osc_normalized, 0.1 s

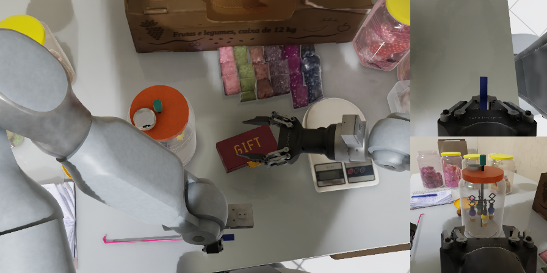R 359 -74 162, 33 85 -41, 93 -36 0, 69. L 181 9 23, -8 -13 -99, -99 13 6, 14. Camera 100 53 980, 32 -6 -95, -17 -99 0

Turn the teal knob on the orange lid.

[0.000, 0.000, 0.000, 0.000, 0.000, 0.000, -0.37, 0.002, 0.002, -0.014, 0.000, 0.000, 0.000, 1.00]
